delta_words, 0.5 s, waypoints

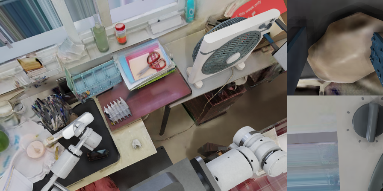R 571 796 665, -45 0 89, -5 100 -2, 85. L -371 1194 359, -33 86 38, -76 0 -65, 39. Camera 1217, 0 92 40, 100 0 0

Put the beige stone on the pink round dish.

R tipaway 0 close 1 L right 7 up 5 away 2 tipaway 0 close 7
